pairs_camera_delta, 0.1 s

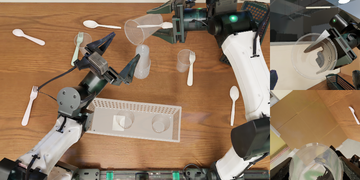R 47 -185 643, -94 -4 33, 16 82 55, 54. L -29 -112 614, 65 -75 -14, 71 66 -23, 90. Camera 904, 1 -33 -94

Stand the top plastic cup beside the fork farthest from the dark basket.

R: position x=+0 y=+0 z=+0 grip=-1 | L: position x=+11 y=-17 z=+5 rotation rx=+0.1 ry=+1.1 rz=-1.4 grip=+1
